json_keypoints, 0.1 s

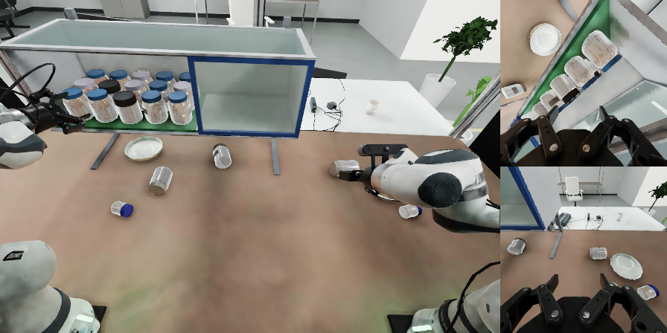R 405 -329 260, 75 -1 -66, 3 -100 4, 88. L 560 614 388, 94 -29 -20, 35 67 65, 87. Camera -144 34 822, 71 -1 -71, 2 -100 3
{"right": {"points": [314.8, -328.6, 339.6, 403.3, -275.5, 258.0, 406.0, -383.2, 262.1]}, "left": {"points": [447.4, 648.2, 412.0, 578.3, 650.0, 422.9, 541.2, 577.5, 352.9]}}

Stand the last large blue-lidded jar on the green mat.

{"right": {"points": [314.8, -328.6, 339.7, 403.3, -275.4, 258.1, 406.0, -383.1, 262.1]}, "left": {"points": [443.1, 648.8, 422.7, 573.7, 636.7, 433.5, 531.5, 585.8, 348.3]}}
